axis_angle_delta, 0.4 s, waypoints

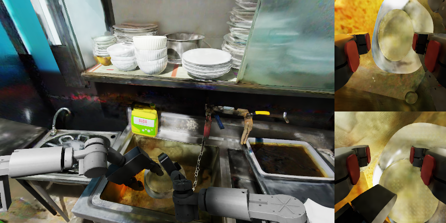R 720 1 55, 68 10 -73, -55 -58 -60, 106. L 623 96 72, 29 -33 -90, 36 -83 42, 106. Base. Head 0 35. Camera 131 0 876, 81 1 -58, 0 -100 0

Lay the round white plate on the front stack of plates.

right position: -0.6 0.7 -0.4; rotation: 0.91 0.36 -0.22 6.8
left position: 0.0 0.0 0.0
base: 0.0 0.0 0.0
